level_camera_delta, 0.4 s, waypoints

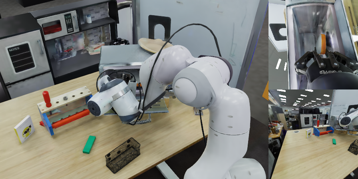R -21 783 1041, 41 26 88, -11 97 -24, 38. Camera 915, 0 63 78, 100 0 0

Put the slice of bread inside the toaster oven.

R498496493500500500500
